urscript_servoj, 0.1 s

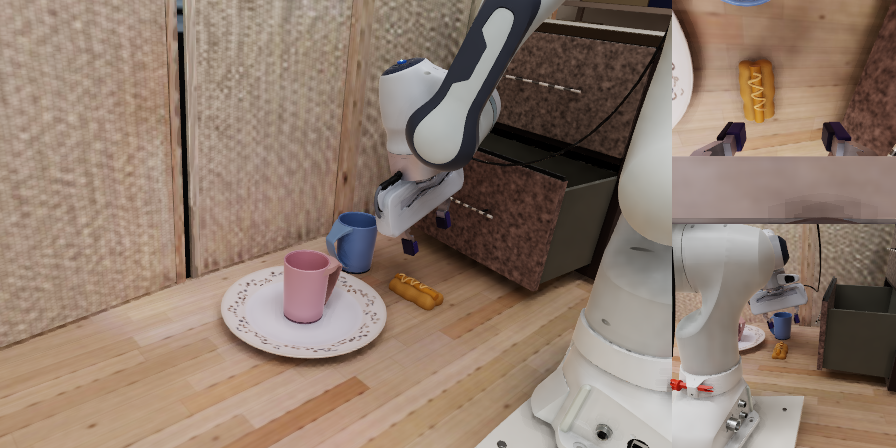R joints 11 3 -18 -154 -30 148 61, 372 -71 121, -14 -28 -95, 9 -96 27, 79. Camera -153 626 505, 68 -62 -41, -64 -76 9
servoj([0.1939, 0.0506, -0.3147, -2.6962, -0.5239, 2.5843, 1.0663])
rq_move(3)

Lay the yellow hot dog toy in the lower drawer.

servoj([0.1590, 0.1531, -0.2846, -2.6843, -0.3038, 2.6679, 0.8710])
rq_move(0)
